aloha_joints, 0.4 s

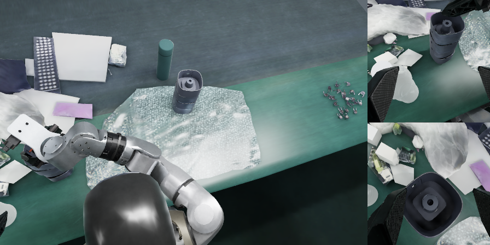R joints -95 11 29 32 89 64 -58, 313 185 220, 56 49 -67, 67 -74 2, 67. L joints 36 63 101 -37 -58 84 -63, 162 282 272, 76 -29 -58, -35 -94 1, 82. Camera 2 -4 865, 37 -26 -89, -32 -94 14
[0.637, 1.100, 1.771, -0.647, -1.008, 1.474, -1.101, 1.00, -1.652, 0.184, 0.500, 0.564, 1.546, 1.114, -1.005, 0.82]

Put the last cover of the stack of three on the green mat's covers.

[0.637, 1.100, 1.771, -0.647, -1.008, 1.474, -1.101, 1.00, -1.587, 0.121, 0.399, 0.309, 1.711, 1.189, -1.239, 1.00]
